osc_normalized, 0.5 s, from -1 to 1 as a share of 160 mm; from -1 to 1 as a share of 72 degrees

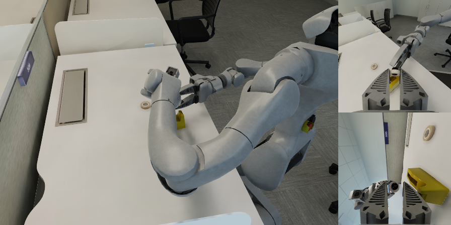R 442 107 132, 15 99 0, 0 0 -100, 56. L 425 135 152, 40 -59 -70, -88 -45 -14, 36. Camera -266 793 860, 57 -53 -63, -68 -73 0

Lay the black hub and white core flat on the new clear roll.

[0.003, -0.007, 0.005, 0.000, 0.000, 0.000, 0.33, 0.000, 0.000, 0.000, 0.000, 0.000, 0.000, 0.47]
